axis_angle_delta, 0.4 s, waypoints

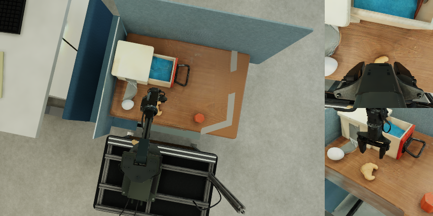R 275 19 68, 0 -1 -100, 20 -98 1, 55. Camera 188 -32 959, 7 2 -100, 22 -98 0

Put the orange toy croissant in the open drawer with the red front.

position: -0.5 0.3 -1.2; rotation: -0.02 0.05 1.00 7.7; gripper: 5.6
